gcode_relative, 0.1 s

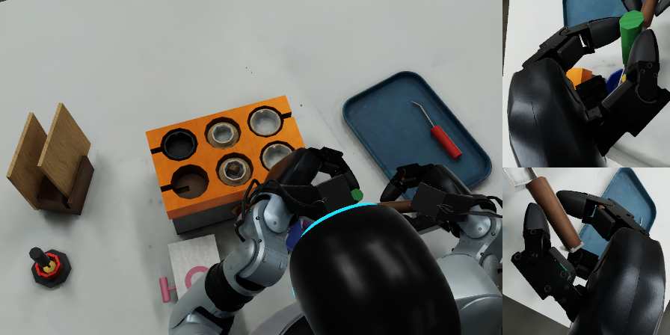R 167 -189 80, 16 71 -69, 95 -29 -8, 17, tips 13 75 130, 13 95 130, -36 41 63. L 185 -119 152, -47 -70 -54, -82 57 -2, 16, tips 5 -77 127, 5 -96 128, -41 -45 60. Camera -69 135 950, 40 -17 -90, -39 -92 0

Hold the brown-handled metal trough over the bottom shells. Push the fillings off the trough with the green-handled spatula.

T1 G91 G1 X0.0 Y0.3 Z0.0 A0.0 B0.0 C0.0 S0.0
T2 G91 G1 X0.3 Y2.3 Z0.3 A0.0 B0.0 C0.0 S0.0
